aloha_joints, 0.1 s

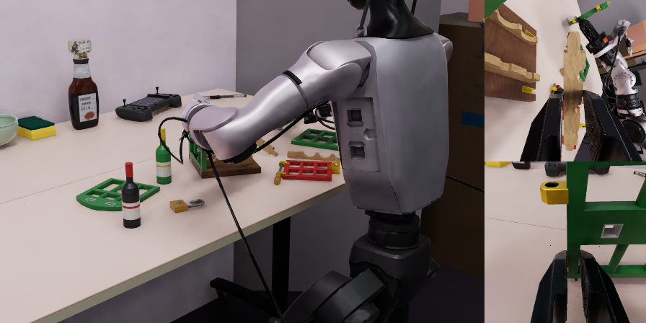R joints -29 -27 -11 19 14 19 27, 415 -227 59, 93 25 -28, 26 -97 0, 10. L joints -33 59 -32 -4 -112 40 -12, 283 50 101, 35 -89 -30, -33 -42 84, 15. Camera -585 954 466, 66 -68 -32, -72 -69 0
[-0.581, 1.035, -0.563, -0.078, -1.958, 0.695, -0.208, 0.19, -0.503, -0.463, -0.187, 0.324, 0.253, 0.327, 0.464, 0.12]

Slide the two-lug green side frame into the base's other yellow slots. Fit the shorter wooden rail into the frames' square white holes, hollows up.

[-0.432, 0.867, -0.352, -0.096, -1.962, 0.679, -0.121, 0.00, -0.429, -0.479, -0.183, 0.129, 0.294, 0.429, 0.497, 0.00]
